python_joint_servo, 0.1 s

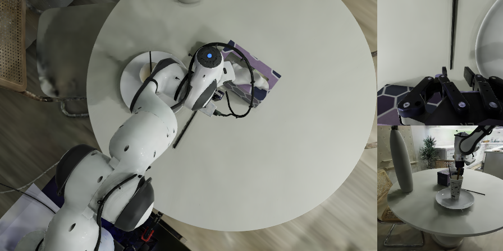R joints 2 39 1 -97 -4 134 -3, 663 25 81, -5 -4 -100, -13 99 -3, 40. Camera 380 -119 1321, 13 9 -99, 61 -79 0
arm.servo_j([0.027, 0.683, 0.025, -1.695, -0.061, 2.341, -0.045])
arm.gripper.move(0.040)

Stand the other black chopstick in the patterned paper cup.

arm.servo_j([0.008, 0.751, 0.037, -1.616, -0.036, 2.309, -0.065])
